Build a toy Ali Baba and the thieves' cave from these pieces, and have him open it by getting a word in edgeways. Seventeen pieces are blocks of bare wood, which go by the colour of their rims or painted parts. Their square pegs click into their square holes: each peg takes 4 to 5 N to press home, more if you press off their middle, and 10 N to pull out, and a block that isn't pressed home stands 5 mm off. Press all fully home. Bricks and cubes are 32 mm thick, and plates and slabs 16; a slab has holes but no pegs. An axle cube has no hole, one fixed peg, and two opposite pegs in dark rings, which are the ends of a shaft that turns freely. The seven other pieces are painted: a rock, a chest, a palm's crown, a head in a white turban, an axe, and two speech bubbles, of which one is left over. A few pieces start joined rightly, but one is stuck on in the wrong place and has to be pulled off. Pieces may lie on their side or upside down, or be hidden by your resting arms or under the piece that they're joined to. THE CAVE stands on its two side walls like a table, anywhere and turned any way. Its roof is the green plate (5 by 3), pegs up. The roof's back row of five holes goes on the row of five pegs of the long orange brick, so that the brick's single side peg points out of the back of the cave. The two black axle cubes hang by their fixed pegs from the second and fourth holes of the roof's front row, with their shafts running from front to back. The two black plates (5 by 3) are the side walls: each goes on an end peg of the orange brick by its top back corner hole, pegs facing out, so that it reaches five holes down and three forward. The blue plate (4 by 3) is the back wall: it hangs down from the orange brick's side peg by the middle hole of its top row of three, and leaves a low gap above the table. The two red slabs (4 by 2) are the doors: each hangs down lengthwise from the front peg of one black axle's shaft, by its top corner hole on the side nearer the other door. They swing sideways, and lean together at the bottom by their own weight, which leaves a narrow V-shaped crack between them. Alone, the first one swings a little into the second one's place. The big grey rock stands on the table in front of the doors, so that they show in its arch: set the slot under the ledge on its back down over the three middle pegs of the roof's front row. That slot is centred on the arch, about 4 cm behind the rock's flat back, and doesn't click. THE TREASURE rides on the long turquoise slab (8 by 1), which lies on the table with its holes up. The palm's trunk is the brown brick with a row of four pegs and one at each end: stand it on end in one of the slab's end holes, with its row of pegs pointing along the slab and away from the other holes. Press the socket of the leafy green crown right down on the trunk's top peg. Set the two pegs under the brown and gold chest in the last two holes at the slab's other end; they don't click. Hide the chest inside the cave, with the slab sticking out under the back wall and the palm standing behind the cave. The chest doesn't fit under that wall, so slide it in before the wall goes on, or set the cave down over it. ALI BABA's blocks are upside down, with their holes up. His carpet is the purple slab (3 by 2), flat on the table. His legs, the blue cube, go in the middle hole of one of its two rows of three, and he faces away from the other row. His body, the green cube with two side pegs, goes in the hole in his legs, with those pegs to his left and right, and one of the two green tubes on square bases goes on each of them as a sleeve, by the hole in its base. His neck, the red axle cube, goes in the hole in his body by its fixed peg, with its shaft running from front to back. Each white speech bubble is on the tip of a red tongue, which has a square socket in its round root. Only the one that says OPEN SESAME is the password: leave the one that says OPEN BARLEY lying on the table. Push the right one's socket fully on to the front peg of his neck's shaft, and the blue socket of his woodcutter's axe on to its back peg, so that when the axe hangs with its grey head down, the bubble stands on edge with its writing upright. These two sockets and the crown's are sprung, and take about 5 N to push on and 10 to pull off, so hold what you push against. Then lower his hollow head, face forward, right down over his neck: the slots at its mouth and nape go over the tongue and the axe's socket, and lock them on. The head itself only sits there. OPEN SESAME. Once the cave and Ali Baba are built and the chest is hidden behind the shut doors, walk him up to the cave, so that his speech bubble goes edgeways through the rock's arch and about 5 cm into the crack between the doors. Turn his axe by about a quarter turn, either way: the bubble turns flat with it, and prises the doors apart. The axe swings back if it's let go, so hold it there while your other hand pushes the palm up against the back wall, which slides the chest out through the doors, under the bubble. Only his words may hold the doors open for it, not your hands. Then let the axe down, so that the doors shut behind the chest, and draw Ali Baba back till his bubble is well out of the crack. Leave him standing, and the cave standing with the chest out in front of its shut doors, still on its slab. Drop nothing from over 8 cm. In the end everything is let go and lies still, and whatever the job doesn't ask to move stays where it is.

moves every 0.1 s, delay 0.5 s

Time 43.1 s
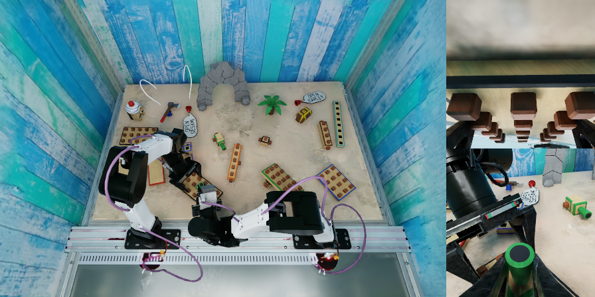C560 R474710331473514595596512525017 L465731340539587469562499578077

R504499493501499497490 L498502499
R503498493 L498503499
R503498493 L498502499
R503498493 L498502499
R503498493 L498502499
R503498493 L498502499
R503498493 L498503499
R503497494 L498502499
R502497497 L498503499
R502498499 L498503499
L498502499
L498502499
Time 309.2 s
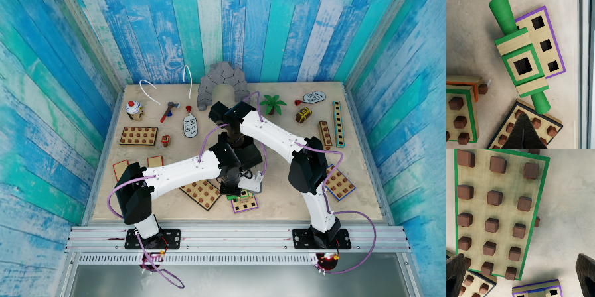C560 R506708366501599511600499501081 L505708330510599503483505402000

L489507503503502509500
L489507503502501508500
L489507503502501508500
L489507503502501508500
L490507502502501508500
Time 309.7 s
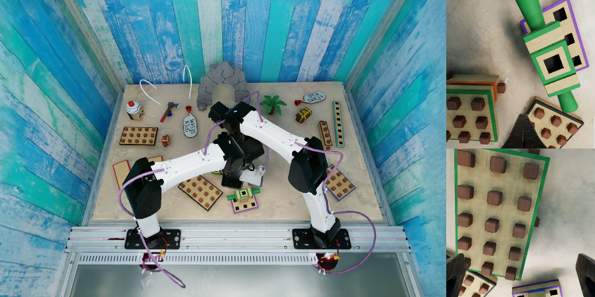C560 R506708366501599511600499501081 L505709334508600505480506402000

L490507502502501508500
L490507502502501508500
L490507502502501508500
L490507502502501508500
L491506502502501507500
L493504502502501505500
L496502502501501503500
L497501501
L498501501
hold
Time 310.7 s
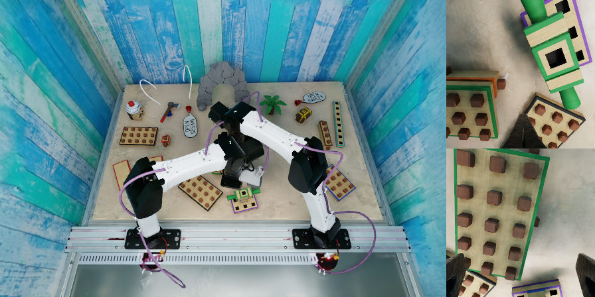C560 R506708366501599511600499501081 L503710335503600506480506402000

hold
hold
hold
hold
hold
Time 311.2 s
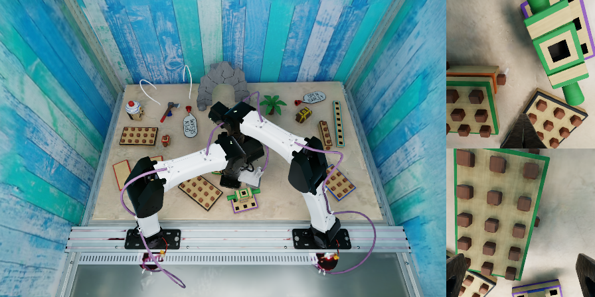C560 R506708366501599511600499501081 L502710335501600507479507402000

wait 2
L503506506502503501500
L506512513503505501500
L508508505502508501500
L512499496501510500500
L512494495502508498500
L509494497501505498500
L503499496
L501500498
L501500498
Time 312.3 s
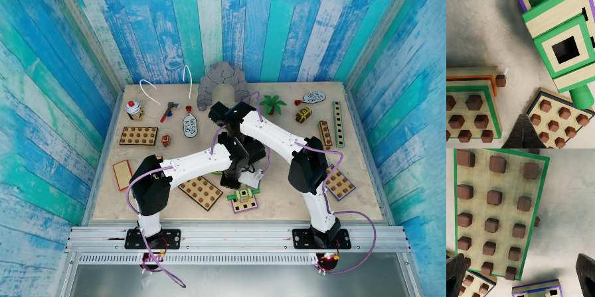C560 R506708366501599511600499501081 L502713336497600507473506404000

L501500498
L501500498
L501500498
L501500498
L501500498
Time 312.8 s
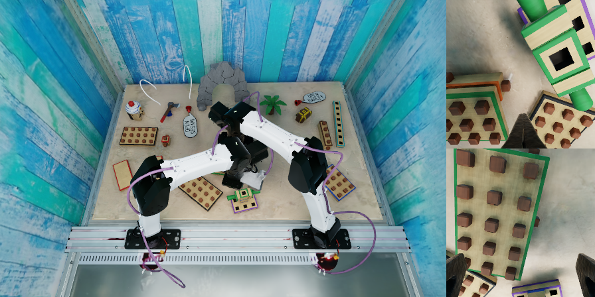C560 R506708366501599511600499501081 L504712336499600508469507405000

L501500498
L501501498
L501500498
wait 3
R501500503499504501460
R501500507499507501460
R501501510498510502460
R500502513498512503460
R499504514497513504468
R498505513497513505491
R497505512497513505500
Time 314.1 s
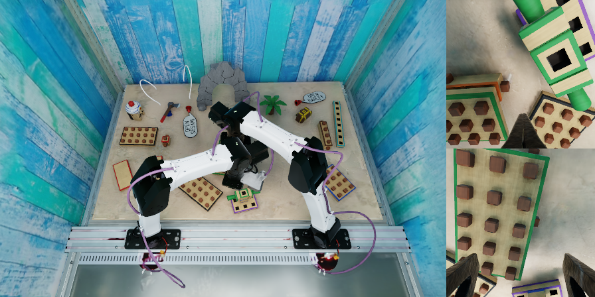C560 R506708366501599511600499499042 L505712335499600508469507405000

R497506512497513505500
R496507513497513506500
R495508513497513506500
R495509514497514506500
R493509516498514507500
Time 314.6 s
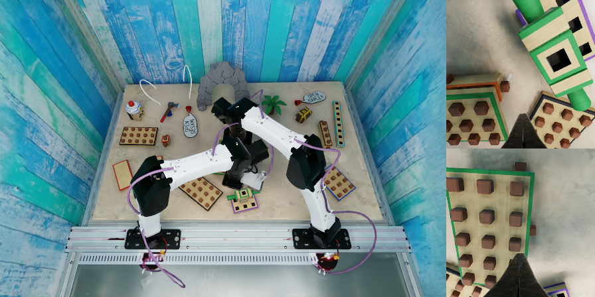C560 R508709370501600510599500486000 L505712335499600508469507405000

R493511516498514507500
R492508513499510506500
R490504511500506506500
R489501509501503505500
R489499508501502505500
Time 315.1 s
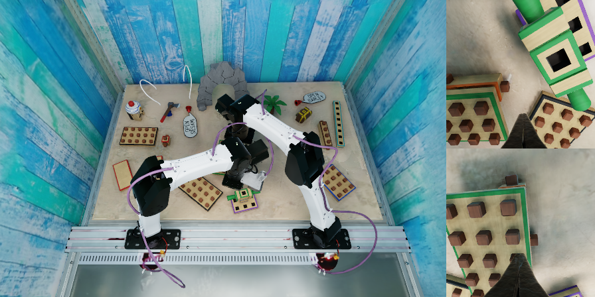C560 R510712374500600506595502470000 L505712335499600508469507405000

R490500508501502505500
R490501507501501505500
R491502506501501504500
R491502507501501504500
R491502506501501504500
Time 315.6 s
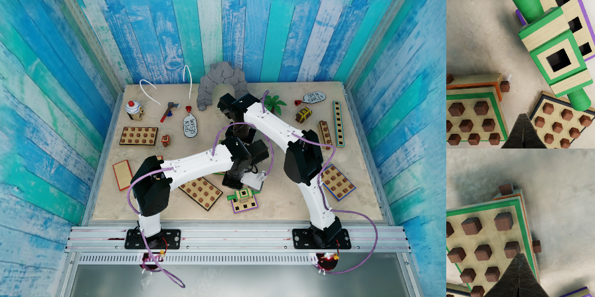C560 R510714376499600504593503463000 L505712335499600508469507405000

R491502506501501504500
R491502506501501504500
R492502506501501504500
R492502506501501504500
R493502505500501503500
R494502504
R494502504
R494501504
R495500504
R495500504
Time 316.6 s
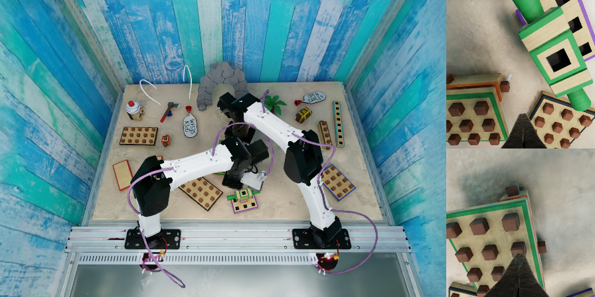C560 R509713376497600506592505462000 L505712335499600508469507405000

R495500504
R495500504
R495500504
R495500504
R495500504
R496500503
R498501502
L499504515502499501500
L495512544504496504500
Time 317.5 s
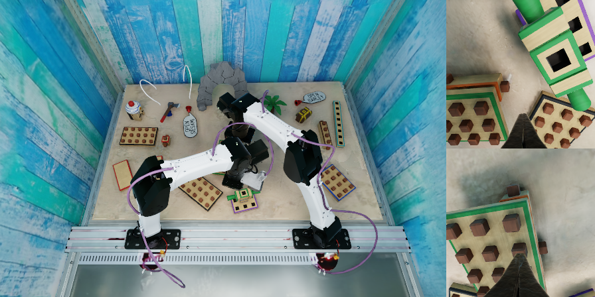C560 R509714377497600505592505462000 L505712335499600508469507405000

L491516558505495506500
L490514549505496505500
L491507527504499503500
L498499511503501500500
L502498506503502499500
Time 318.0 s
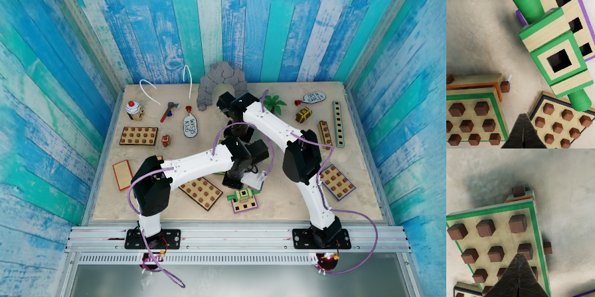C560 R508714377496600505592506462000 L505712336499600508469507405000

L502498506503501499500
L502498506
L502498506
L502498505
L502498505
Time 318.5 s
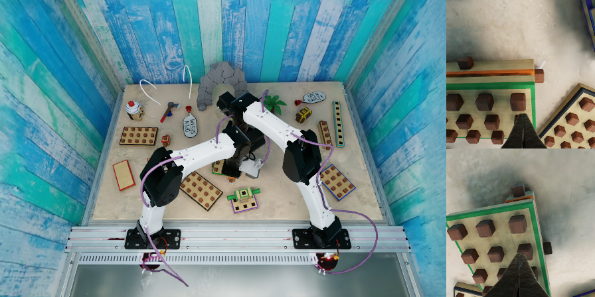C560 R508714377495600505592506461000 L502716349493599509474507404000

L502498505
L502498505
L502498505
L502498505
L503498505
L502499504
L502498503
L502499502
L501499501
L501499501
L501499501
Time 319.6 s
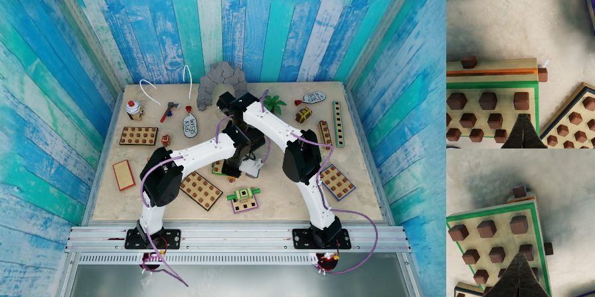C560 R508714377495600505592506461000 L502716349493599511473509404000

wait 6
R500500502500502501500 L500502500
R500500505500504502500 L500506500
R500501507500506503500 L499508500
R499502508500507504500 L498510499
R498503507500507504500 L496512498
R498505506500506503500 L496512497
R498508505500505503500 L496510497
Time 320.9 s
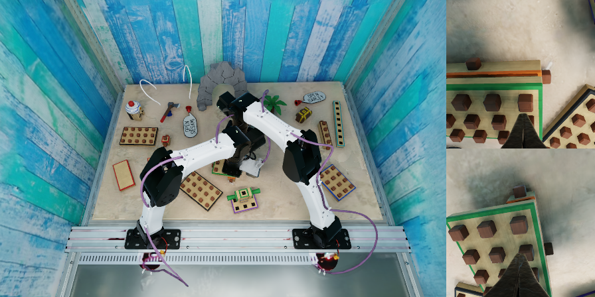C560 R508714378495600505592507460000 L503716350494599512473510404000

R499510504499504502500 L495509497
R500510502499503501500 L495508497
R501513499 L495508497498500502500
R501515497 L495507497498500502500
R501513496 L495507496498500502500
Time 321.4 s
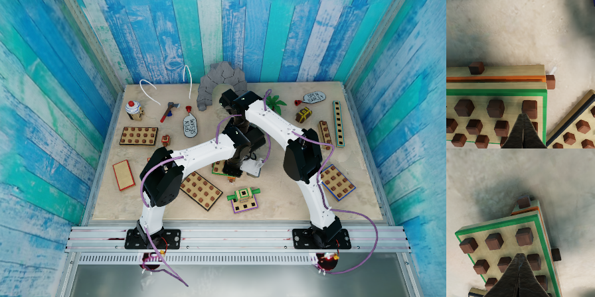C560 R508714381491599507588511453000 L504717351496599513473512404000

R501512496 L495507496498500502500
R501511496 L495507497498500502500
R502511496 L495507497498500502500
R502509496 L495507496498500502500
R502507496 L495507496498500502500
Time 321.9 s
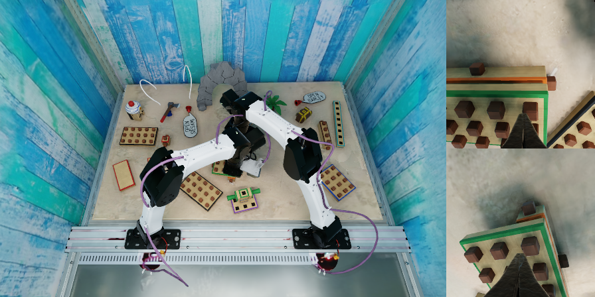C560 R508717382490599507586512451000 L504718351496599513473512404000

R502507495 L495507496498500502500
R502507495 L495507497498500502500
R502507495 L495507496498500502500
R503507495 L495506497
R503507495 L496506497
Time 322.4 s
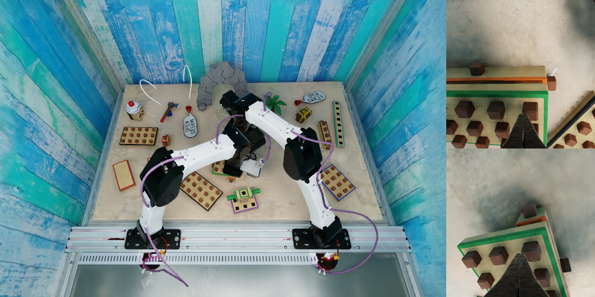C560 R507718383490599508586513451000 L504718351496599513473512404000

R502507495 L496505498
R502507495 L496505498
R502507495 L496505498
R502507495 L496505498
R502507495 L496505498
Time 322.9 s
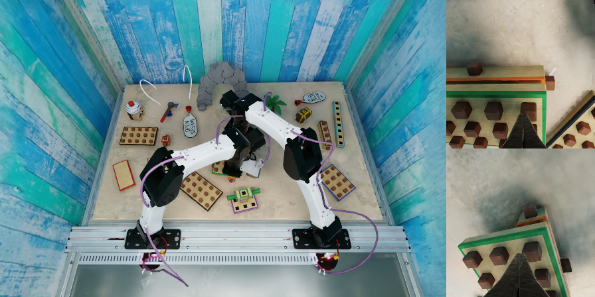C560 R507718383490599508586513451000 L503718351495599513473511404000

R502506495 L496505498
R501504496 L497504498
R501502498 L499502499
L499502499
L499502499
L499502499
L499502499
L499502499
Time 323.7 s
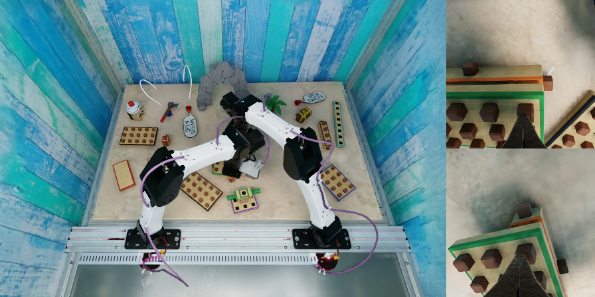C560 R508719382491599506586511451000 L503719350494599512472510404000

L499502498
L499501498
R500505499499500500500 L499504498499500501500
R500510498498501499500 L498507497498500502500
R502515496496501498500 L497510496497500502500
R503519495495501497500 L495513495496500503500
R505523493494500496500 L495516493495500504500
R506527491493500495500 L494519492495500505500
R508532490492500494500 L493522490494500505500
R509536488491500493500 L491525489493500506500
R508535488491500493500 L491525490493500506500
R509537487490500493500 L489526488492500507500
R511538486489500492500 L488527487491500508500
R500500500500500500500 L500500500500500500500
L500500500
R500500500 L500500499
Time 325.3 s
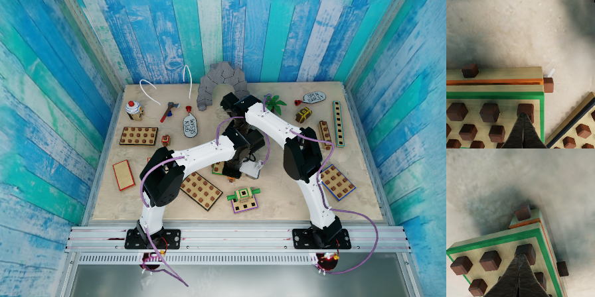C560 R508720382491599506586511450000 L503720350495599513472511405000

hold
R501490500
R500481499
R500470499
R500461499
R514473503499503498500
R528489504498505497500
R541504506497507495500
R548507509499509496500
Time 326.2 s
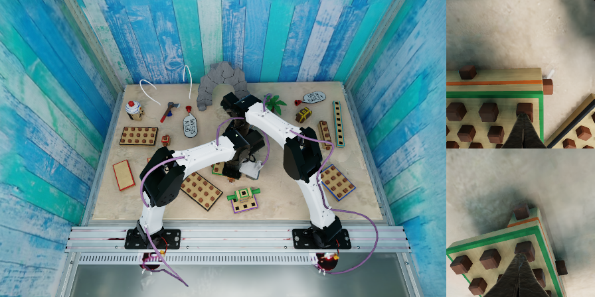C560 R508719382490599506586511450000 L503720350495599512472511405000

R542497513504508498500
R538489515508507500500
R536484518511506500500
R533485516511505499500
R534488515510505498500
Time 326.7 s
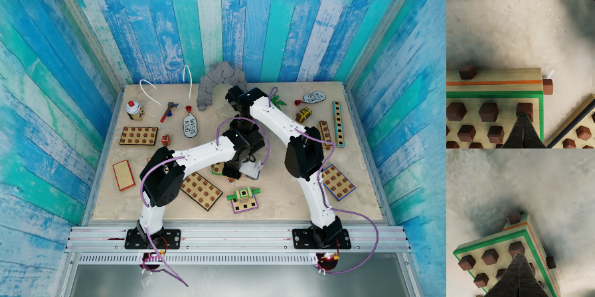C560 R517718384495600501582505443000 L503720350495599512472511405000

R531489513510504498500
R529488512509503498500
R520484512509501498500
R516483512509500498500
R515484509509500497500
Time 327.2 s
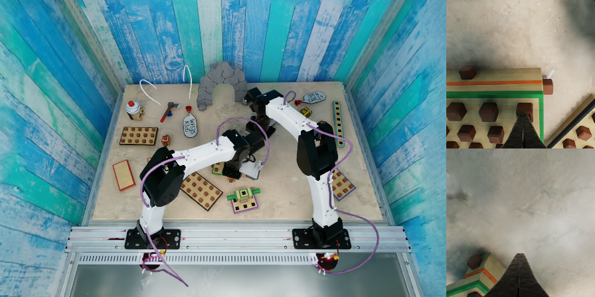C560 R531722385495600502576504435000 L503720350495599512472511405000

R516485506508500497500
R517484508508500497500
R515482509508500498500
R514482509508500498500
R514483507507500497500
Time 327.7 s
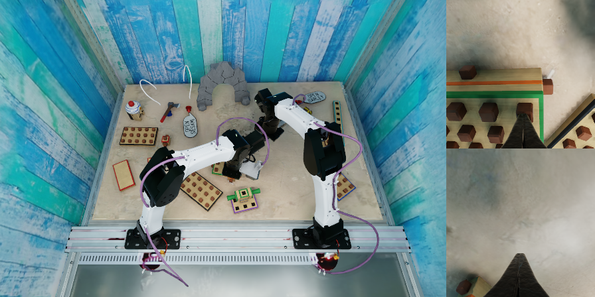C560 R539724387497600504571505430000 L503720350495599513472511405000

R514483507507500497500
R513483507507499497500
R510482507507499497500
R508481507507498497500
R506481507507498498500
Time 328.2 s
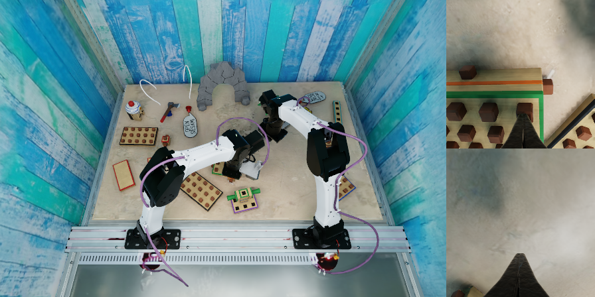C560 R543725387497600505570505428000 L503720350495599513472511405000

R506481507507498498500
R506481507507498498500
R506481507507498498500
R506481506506498498500
R506481506506498498500
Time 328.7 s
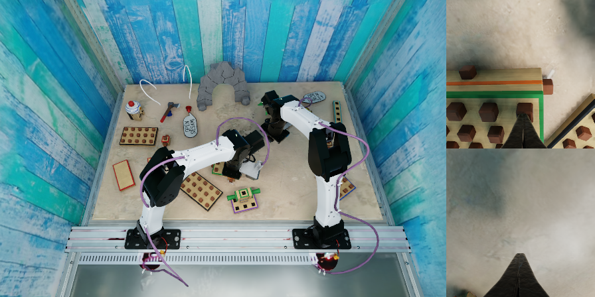C560 R545726387498600505569505427000 L503720350495599513472511405000

R506481506506498497500
R506481506506498498500
R506481506506498498500
R506481506506498498500
R506481506506498498500
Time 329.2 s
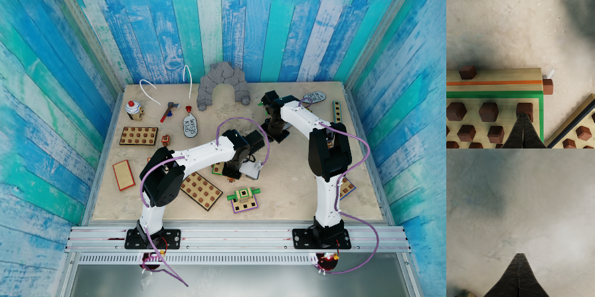C560 R545726387498600506569506428000 L503720350495599513472511405000

R506481506506498498500
R506483506506499498500
R504489504504499498500
R503496502
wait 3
R511499499499501499540 L500490499
R521497497499501499540 L500480500
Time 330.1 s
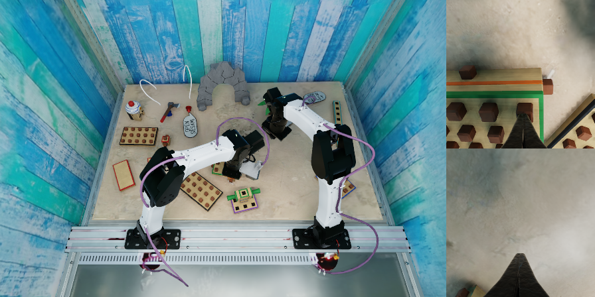C560 R546721388499599511570509429000 L503720350495599513472511405000

R534495492498502499540 L499471500
R541492488498502499540 L499461500
R533493488498501499540 L501463500
R531494485498501499524 L491472497
R531496481496500499508 L481481493499499500500
R536497478496501499500 L474484491
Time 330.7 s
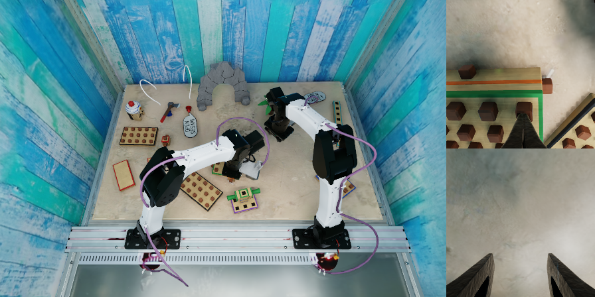C560 R550721388500599511569508428043 L503720350494599512472510404000

R528497484496501499500 L478486492499499500500
R527498480496500500500 L479489494499498499500
R527498477496500500500 L479493493
R532498471495500500500 L475495490498499498500
R526497478496501501500 L484492494500499496500
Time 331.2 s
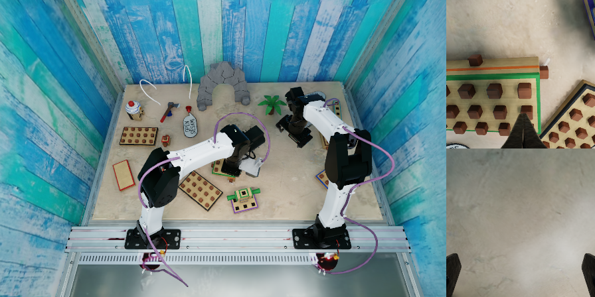C560 R567718384502599510566507425090 L500713348494599512472510404000

R524498476496500501500 L490491497501499495500
R523501471495500501500 L493493497501499494500
R527501465494501502500 L491495496500499495500
R521499473496501502500 L494493498500499495500
R518500472496500502500 L497492499501500494500
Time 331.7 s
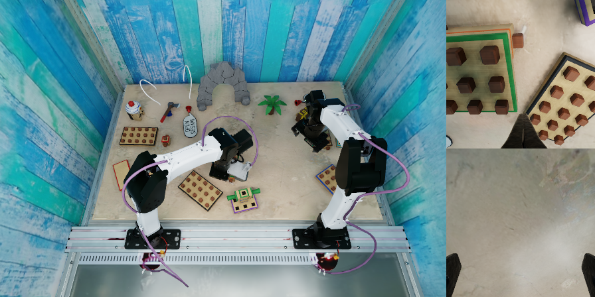C560 R581716377503600509562505422090 L489714345490599509475506403000

R516502468495500503500 L498493498501500494500
R517503466495500503500 L498494497501500495500
R518502465495501503500 L501492499501500495500
R512502468496500504500 L504492502501500495500
R508503470496500504500 L505491502501500495500
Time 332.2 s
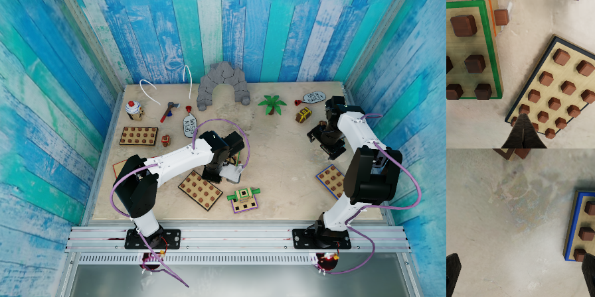C560 R592715369504600507559503420090 L484715343490599509476506403000

R502503479496499504500 L505491502500500495500
R499503482496499504500 L505491502500500495500
R498504484496499505500 L505491502500500495500
R499504482496500505500 L505491502501500495500
R499503483497500505500 L505491501501500495500
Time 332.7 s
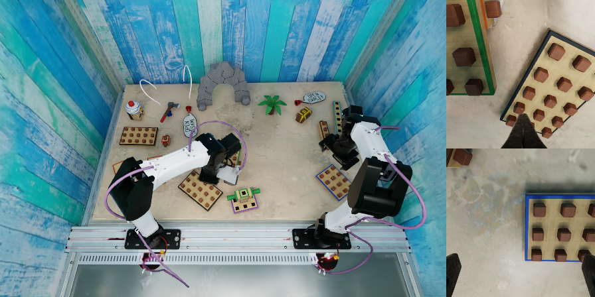C560 R601715357505600505557501418090 L482715342491599509476506403000

R496503486497500505500 L505491501501500495500
R495503487497499505500 L505491501500500496500
R494503487497500505500 L505491502500500496500
R495504486497500505500 L505491502500500496500
R494503487497500505500 L505491502500500496500
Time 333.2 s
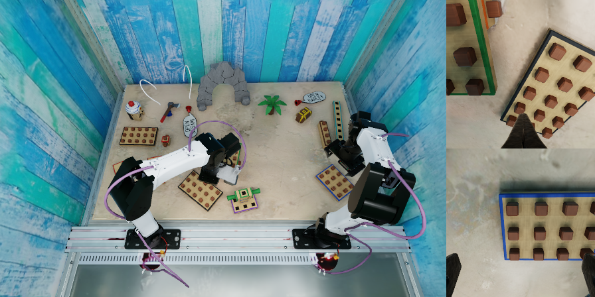C560 R604715351505600503556500417090 L482715342491599509476506403000

R493503490498500505500 L505491502500500495500
R492503493498500505500 L505491502500500496500
R492503495498500505500 L505491502501500496500
R492503496498500505500 L506491501501500496500
R492503496498500505500 L506491501501500496500
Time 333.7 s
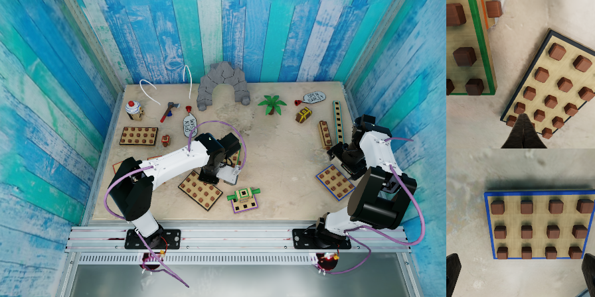C560 R606715348505600502556499417090 L482715342491599509476506403000

R492503496498500505500 L506491501501500496500
R492503496498500505500 L506491501501500496500
R493503496498500504500 L506491501501500496500
R494503496498500503500 L505492502501500497500
R496502497 L505493502
R498501499 L504494502
R498501499 L503495502
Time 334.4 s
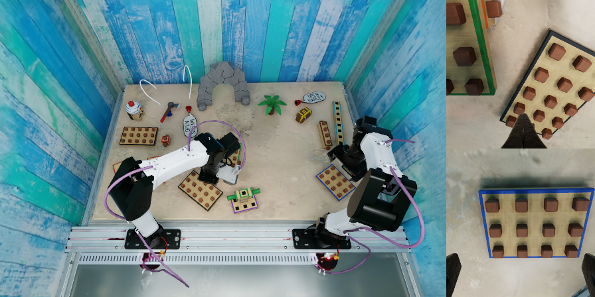C560 R606715347504600502556499417090 L482715342492599508477506403000

R498501499 L502496502
L502496502
R498501500 L502496501
L502496501
L502496502
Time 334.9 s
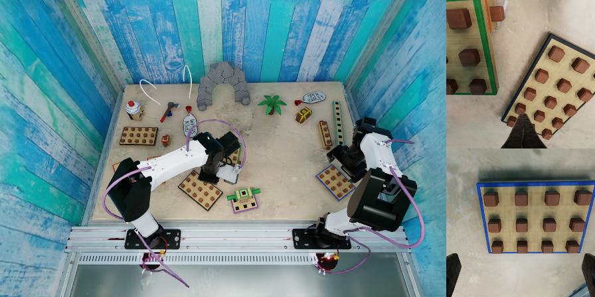C560 R604715346502600501556500417090 L483714342494599508477507403000

L502496502
L502496502
L502496502
L502496502
L502497501
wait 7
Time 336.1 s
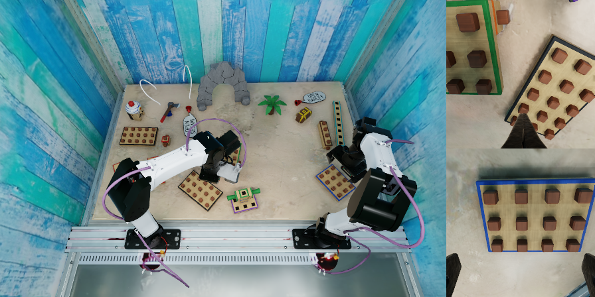C560 R604716346501600500556500417090 L484713342495599509477508403000

L498501499
R500508500 L498500499
R500515500
R500515500
R501517503
R503516506
R503516506503500499500
R503515506
R502513506503500499500
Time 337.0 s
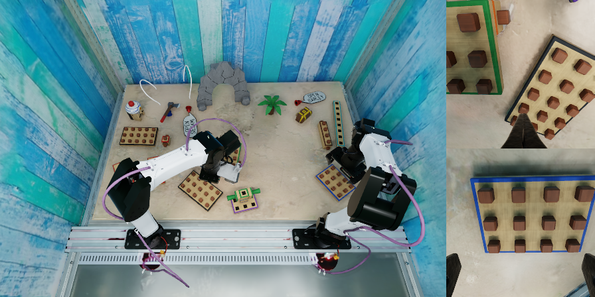C560 R604718345500600498556498417090 L484713342495599509477508403000

R502512506503500499500
R502510505503500499500
R502510505503500499500
R502510505503500499500
R502508505
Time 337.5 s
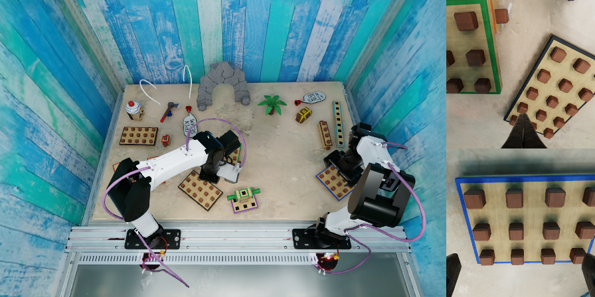C560 R604723344500600497556498417090 L483713342495599509477507403000

R502506505
R501504505
R501503504
R501503503
R501503502
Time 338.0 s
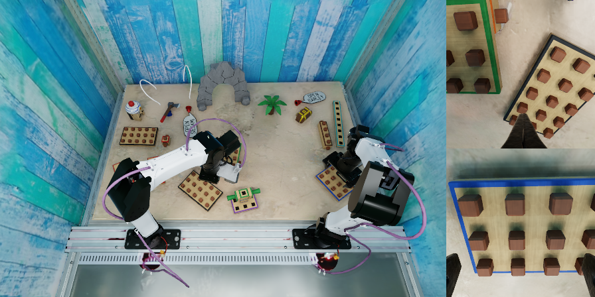C560 R604726345500600498556498417090 L483713342495599509477507403000

R501503503
R501503503
R501503503
R501503503
R501503503
R501503502
R501502502
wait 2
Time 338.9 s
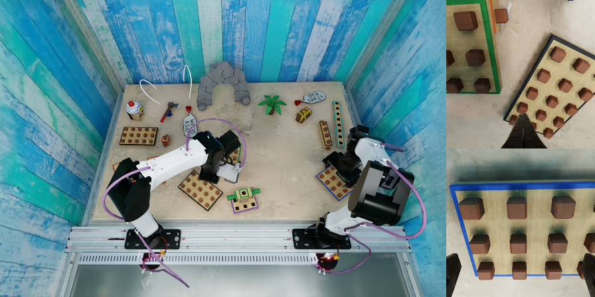C560 R604726345500600499556499417090 L483713342495599509477507403000

hold
R500502500
R500504500
R500506500
R500506500
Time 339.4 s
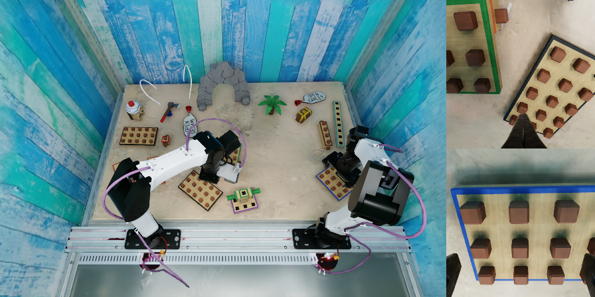C560 R604727346501600500556500417090 L483713342495599509477507403000

R500507501
R501506501
R501506501
R501506501
R500504501
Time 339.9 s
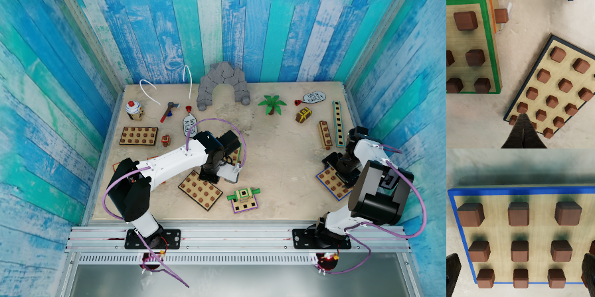C560 R604729345501600500556499417090 L483713342495599509477507403000

R500502501
hold
hold
hold
R500501500500500500460
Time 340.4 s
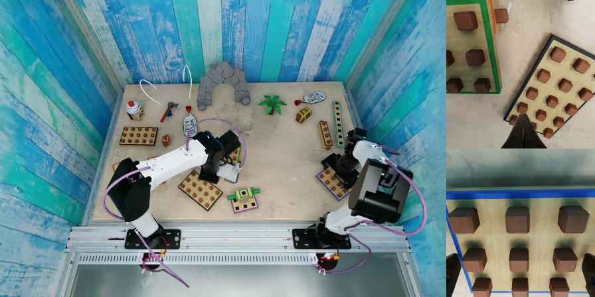C560 R604731345501600500556500417090 L483713342495599509477507403000

R500501500500500500460
R500501500500500500460
R500500500500500500460
R500501500500500500460
hold
